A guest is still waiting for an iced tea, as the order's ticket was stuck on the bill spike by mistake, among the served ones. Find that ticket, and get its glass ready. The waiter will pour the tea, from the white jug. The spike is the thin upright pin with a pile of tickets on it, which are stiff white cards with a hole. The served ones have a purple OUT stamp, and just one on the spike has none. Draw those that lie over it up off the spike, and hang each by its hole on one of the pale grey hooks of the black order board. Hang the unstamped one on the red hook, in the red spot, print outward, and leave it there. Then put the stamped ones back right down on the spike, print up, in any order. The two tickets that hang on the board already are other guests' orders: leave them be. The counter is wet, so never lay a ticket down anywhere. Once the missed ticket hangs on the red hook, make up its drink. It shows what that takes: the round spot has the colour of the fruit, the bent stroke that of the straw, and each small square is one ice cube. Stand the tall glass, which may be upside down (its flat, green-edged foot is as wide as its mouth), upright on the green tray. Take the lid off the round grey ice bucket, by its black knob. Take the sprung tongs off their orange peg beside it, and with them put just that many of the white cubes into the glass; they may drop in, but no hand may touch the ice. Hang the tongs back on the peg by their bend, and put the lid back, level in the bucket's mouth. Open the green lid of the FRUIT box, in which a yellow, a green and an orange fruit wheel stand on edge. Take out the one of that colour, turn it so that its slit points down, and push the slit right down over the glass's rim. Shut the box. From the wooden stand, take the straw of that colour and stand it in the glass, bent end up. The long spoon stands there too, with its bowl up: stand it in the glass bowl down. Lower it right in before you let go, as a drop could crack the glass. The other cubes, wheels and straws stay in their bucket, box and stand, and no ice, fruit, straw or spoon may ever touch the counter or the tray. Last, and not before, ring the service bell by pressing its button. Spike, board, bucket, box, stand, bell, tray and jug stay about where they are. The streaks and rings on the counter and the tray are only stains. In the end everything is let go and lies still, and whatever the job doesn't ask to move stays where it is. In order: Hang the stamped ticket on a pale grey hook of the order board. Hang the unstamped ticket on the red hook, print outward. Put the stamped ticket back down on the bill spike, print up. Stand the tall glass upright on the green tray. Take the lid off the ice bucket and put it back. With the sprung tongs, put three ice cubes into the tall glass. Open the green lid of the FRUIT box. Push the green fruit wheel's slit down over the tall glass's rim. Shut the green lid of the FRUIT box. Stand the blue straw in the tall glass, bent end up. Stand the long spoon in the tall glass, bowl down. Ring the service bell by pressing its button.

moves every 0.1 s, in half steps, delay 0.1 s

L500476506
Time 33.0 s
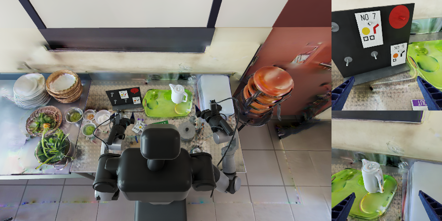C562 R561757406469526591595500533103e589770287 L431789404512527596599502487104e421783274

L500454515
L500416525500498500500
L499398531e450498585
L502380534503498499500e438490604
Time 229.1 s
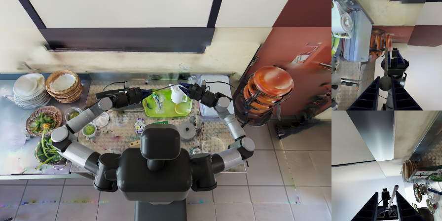C562 R521735425418501558496600493029e603738325 L481734409586518548515402510021e376721327

R499498502 L502494513504498493490
R497498501 L504496514504498493490
R497498501 L506496514502498492490
R497500503501500503500 L506494514503498490490
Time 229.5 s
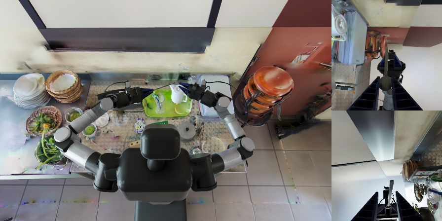C562 R521735425418501558496600493029e602738325 L482733412586512549510401508021e378725329

R497500503 L504494514503498490490
L501496511502498494490
L500496506
L499496502
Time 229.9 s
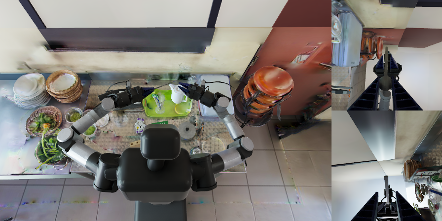C562 R521735426418500557495600493029e602739326 L483733414586508550505400507021e379730330

hold
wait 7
R487498508
R474496517
R471498518
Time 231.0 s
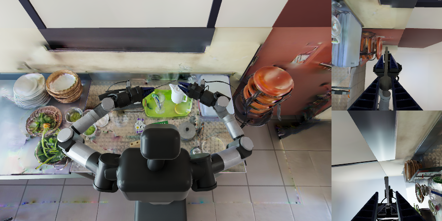C562 R519735427418499558495600494029e601739327 L483732414586507550505400507021e379730330

R476502516
R481502515
R484502512498498499500
R489502509
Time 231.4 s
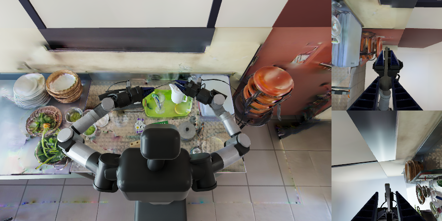C562 R515734430418499557495600493029e598739331 L483732414586507550505400507021e379730330

R489504507
R487504506
R487502506
R489502507
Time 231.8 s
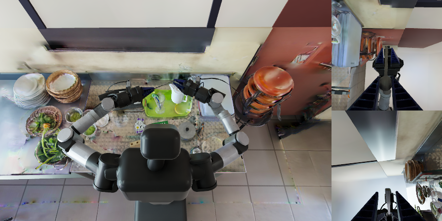C562 R512734432418500557495600493029e597739333 L483732414586507550505400507021e379730330

R494504505500500500470
R499504502500500500470
R500502500500500500483
R500502500500500500493
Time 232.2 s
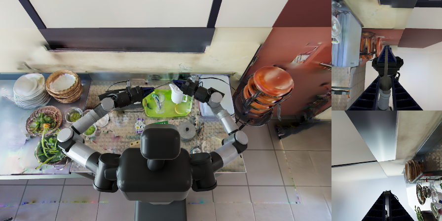C562 R511734432418499557495600493007e596739334 L483732414586507550505400506021e379730330

R500502500500500500493
R501502498500500500493
hold
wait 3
L499500502500500500516
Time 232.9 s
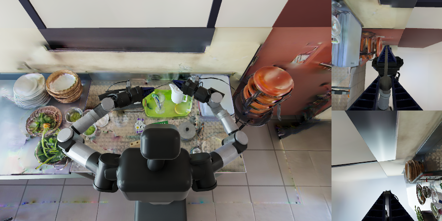C562 R511734432418499557495600493007e596740334 L483732414586507550505400506021e379730330

L499500502500500500516
L500500500500500500512
hold
hold
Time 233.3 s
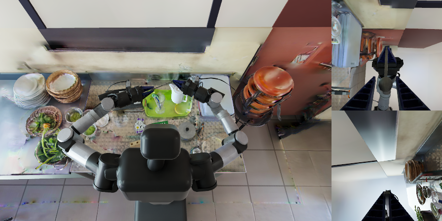C562 R511734432418499557495600493007e596739334 L483732414586507550505400507035e379730330

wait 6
R509500511502500494493 L493500496
R520500523506500489493 L488500492
R507496530511502478493 L483498493
R489494528516502469493 L484498491
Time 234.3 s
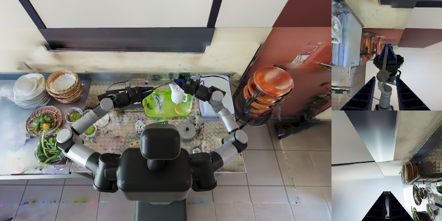C562 R513735435418503557501600496007e595737336 L482732413586507550505400506035e378730328

R478488522519500468493 L482498490
R480490523519500466493 L482500490
R479492521519500466493 L478502491
R479490519519500466493 L475506488499502502500
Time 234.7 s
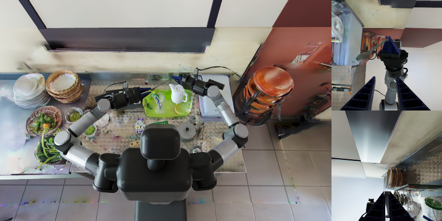C562 R509733440420515558525597509007e594728341 L478732411586507550505400506035e376730325

R477490512519500466493 L473510487
R476488509519500466493 L470510488499504502500
R477490505519500466493 L470512488
R478490503519500466493 L467510492499502502500
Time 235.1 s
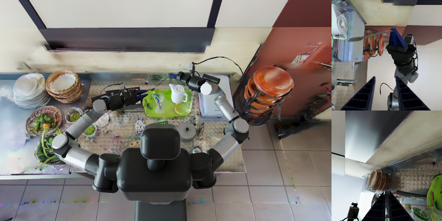C562 R505732442426526561547585521007e592718344 L473734408587509548506400506035e374731321

R477490499519500466493 L468514490499502502505
R475490498519500466493 L468514490501502503505
R477490495520498464493e485462508 L470518490499504502500
R478488491520498464493e485466508 L469516492499504504500
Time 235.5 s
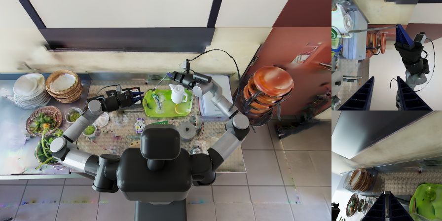C562 R502731443434535566567567531007e590708345 L467737406589510545508401506039e373732318

R475490486519498466493 L469518492
R474490483519498466493 L469518492499502502500
R476492482517500466493 L471518491499504504500
R475490479517500466493 L473514493
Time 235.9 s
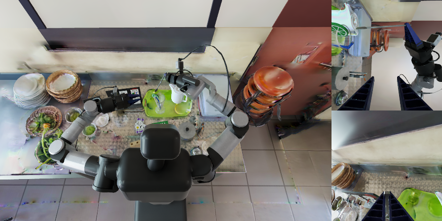C562 R498729441443541571581544539007e586702347 L462741403590512543510401506039e372732315

R475492473519498466493 L477512495499502502500e501512492
R476492471519498466493 L480512496e502512494
R476496469517498466493 L482508496500502500500
R477496472516498469493 L485508495
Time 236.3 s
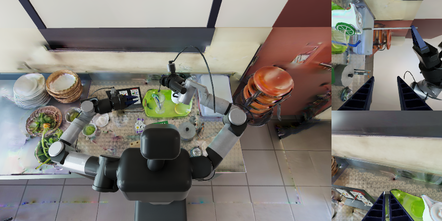C562 R494727436454544577589517543007e582697348 L458743402590514541512401506039e372734313

R485498481510500480493 L488506498
R493508489505500491493e493510508 L492504499499502502500
R497514495e498516506 L494504500
R497518497501500498493 L494502500
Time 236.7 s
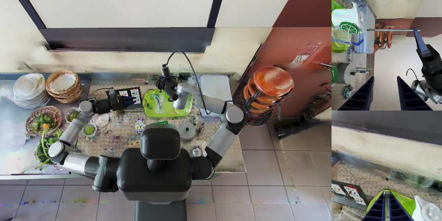C562 R492728433459544580590503544007e579695350 L456744401591514540513401506039e371734313

R496514499 L494504498
R497516497501500496493 L494504498
R499516497 L494502498
R499516497501500496493 L494502500
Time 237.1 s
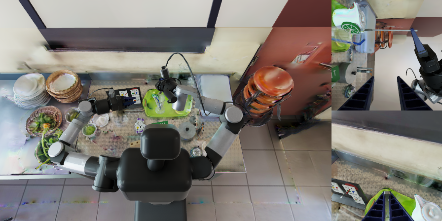C562 R491731432460544581590501544007e579697350 L455745401591515540513401506039e371734313

R501510498 L496502501
R498504499
hold
hold
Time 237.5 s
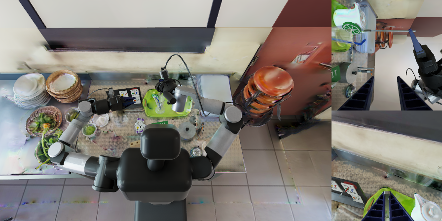C562 R491732432461544581590500544007e579698351 L454745401591515540513401506039e371734312

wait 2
R503520505497498503493
R505542510494496505493
R510562514492496506493
R510568516489496507493
R508558513492498506493
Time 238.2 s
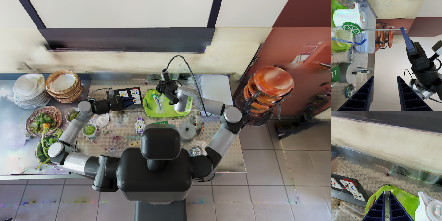C562 R491741434457546578588505546007e580702351 L454745401591515540513401506039e371734312

R503550509494500505493
R496544505496500505493
R499540504494500505493
R499532502
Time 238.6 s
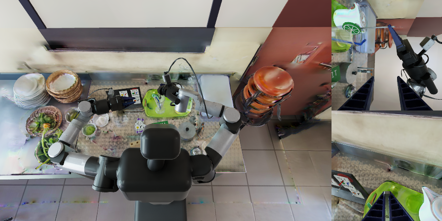C562 R492751436455547576588510546007e581707352 L454745401591515540513401506039e371734312

R499524502e501528503
R497522501497498501493e501526503
R499516502
R499512502499500504493
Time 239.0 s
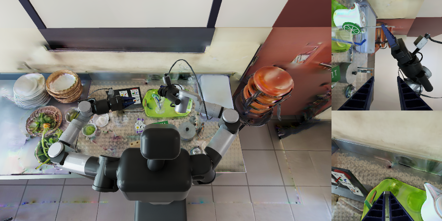C562 R492756436454549574588512547007e581711352 L454745401591515540513401506039e371734312

R497512501
R497512501
R497510501497500501493
R497506501
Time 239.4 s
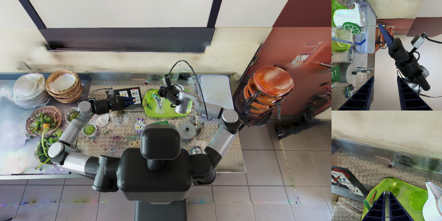C562 R492758436453548574588513546007e581713352 L454745401591515540513401506039e371734312

hold
hold
hold
R500504500
R500510500
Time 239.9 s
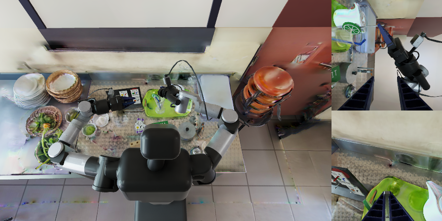C562 R492759437453549574588514546007e581713353 L454745401591515540513401506039e371734312

R500514500497500501493
R499514502
R499514502
R500514500
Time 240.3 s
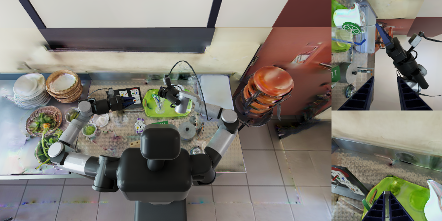C562 R492761437453549573588515546007e580714353 L454745401591515540513401506039e371734312

R502514501497500501493
R502514501
R500514500
R501514498
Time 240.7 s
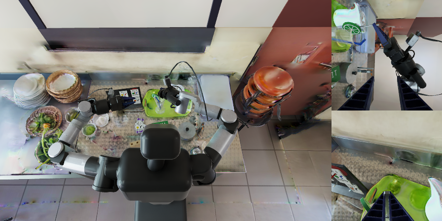C562 R492764437453550573587516546007e580716353 L454745401591515540513401506039e371734312

R501514498
R501514498
R501514498
R501514498
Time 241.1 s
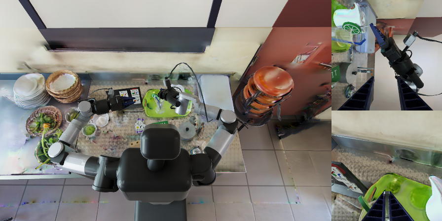C562 R492766437453550573587516546007e580717353 L454745401591515540513401506039e371734312

R501512498
R501512498
R501514498
R501514498
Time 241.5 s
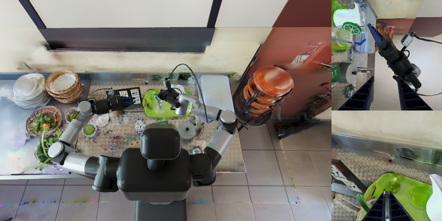C562 R492769436453550573587516546007e580719353 L454745401591515540513401506039e371734312

R501514498
R501514498
R501514498
R499514497
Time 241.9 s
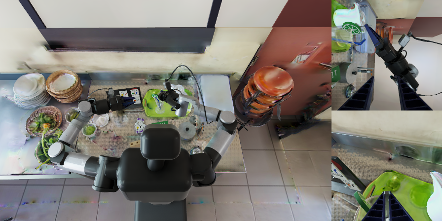C562 R492771436453550573587515546007e580720353 L454745401591515540513401506039e371734312

R500500500
R500500500500500500493
hold
hold
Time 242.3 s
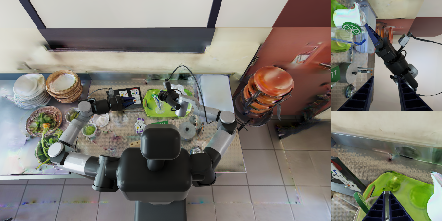C562 R492771436453549573587515546007e580720353 L454745401591515540513401506039e371734312

hold
hold
R500502500500500500514
R500502500500500500514
R501500498500500500511
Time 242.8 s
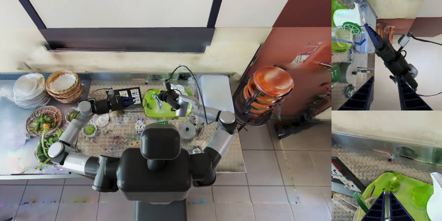C562 R492771436453549573587515546014e580721352 L454745401591515540513401506039e371734312

R500500500
hold
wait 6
R512488483
R521476467
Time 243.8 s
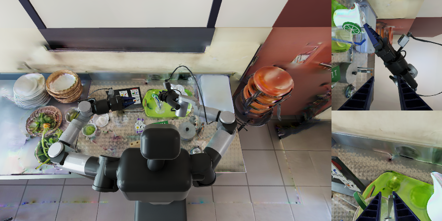C562 R492771436453549573587515546020e581720352 L454745401591515540513401506039e371734312

R533484450493500496500
R536498438488498492500
R535500444488496490500
R535508444485496489500
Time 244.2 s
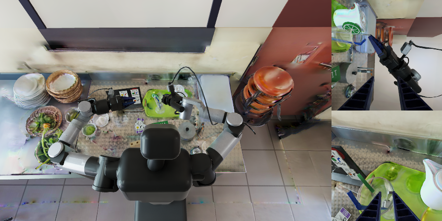C562 R499769426454555570588515546020e588715348 L454745401591515540513401506039e371734312

R538514441483498486500
R540516439481498486500e522482478
R538516439481496486490e521486479
R539514443481496488490
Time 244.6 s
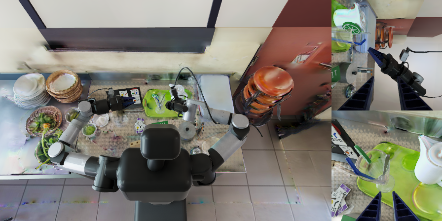C562 R507772414459568561588512545018e592710343 L454745401591515540513401506039e371734312

R540516441481496488494
R524508466490498493500
R524510464490498491500
R533516450485498487500
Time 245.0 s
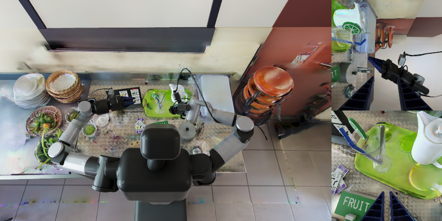C562 R513775404463577553588511546010e595706340 L454745401591515540513401506039e371734312

R540518441481498486500
R522510463488498492500
R524510466490498493500
R535516450485498489500
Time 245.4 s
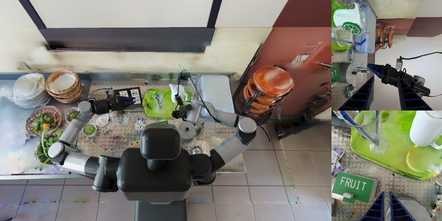C562 R519778395469584544588509546010e597704337 L454745401591515540513401506039e371734312

R542518440481498486500
R524510464488498490500
R524510464488498492500e506506494
R533514450483496488500e509506490
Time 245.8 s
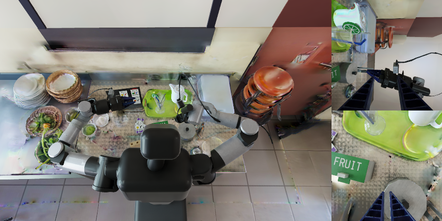C562 R526781385475591534589507546010e599703335 L454745401591515540513401506039e371734312

R540518439481498486500
R522508465490498493500
R524510464488498492500
R535516450485498489500
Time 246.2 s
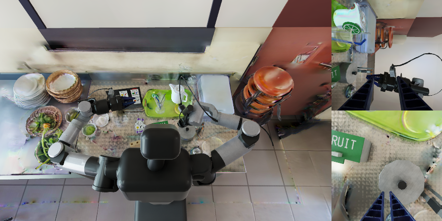C562 R532784376481595524588506547010e600703333 L454745401591515540513401506039e371734312

R542518440481498486500
R525512462488498492500
R525510462488498492489
R535514448483498488489
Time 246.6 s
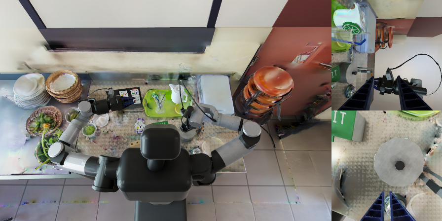C562 R538787367488598514588504547006e601703332 L454745401591515540513401506039e371734312

R543520438480496485500
R524512464488498492500
R525512462488498492500
R535514448485498489500
